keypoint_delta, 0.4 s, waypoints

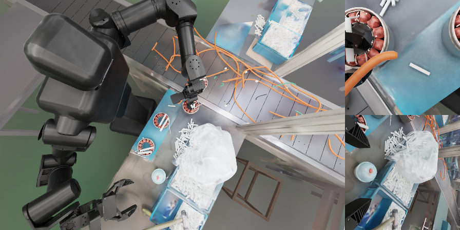R -160 594 -253, 82 56 15, 18 0 -98, 94. L 109 774 241, 0 100 0, -36 0 93, 29. Camera 825, 0 98 18, 100 0 0

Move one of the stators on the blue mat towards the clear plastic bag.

L501517500510500473489500527
